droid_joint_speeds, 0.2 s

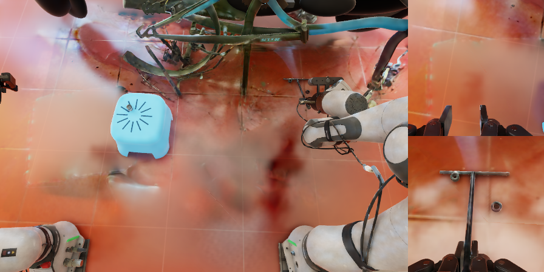R joints -18 24 7 -140 -20 194 7, 596 -528 72, 50 2 -86, 3 -100 -1, 12. L joints 3 -19 9 -136 2 129 2, 489 578 333, 21 3 -98, 14 -99 0, 36. Camera 85 -87 1034, 33 1 -94, 2 -100 -1

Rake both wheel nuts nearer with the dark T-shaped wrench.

[-0.33, -0.28, 0.26, -0.28, -0.14, -0.20, 0.06, 1.00, 0.00, 0.00, 0.00, 0.00, 0.00, 0.00, 0.00, 0.60]
